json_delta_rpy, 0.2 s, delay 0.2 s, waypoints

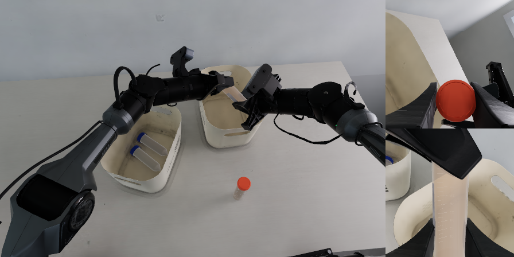R 417 -197 218, 60 49 -63, 72 -68 15, 28. L 450 -154 260, 26 -91 -32, -50 -41 76, 34. Camera 46 -1 733, 51 -9 -85, -18 -98 0

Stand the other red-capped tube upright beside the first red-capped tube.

{"right": {"rotation": {"roll": -0.3, "pitch": 0.2, "yaw": -0.4}, "grip": 0.50}, "left": {"position": {"x": 0.0, "y": 0.0, "z": 0.1}, "rotation": {"roll": 0.0, "pitch": 0.5, "yaw": -0.2}, "grip": 0.00}}
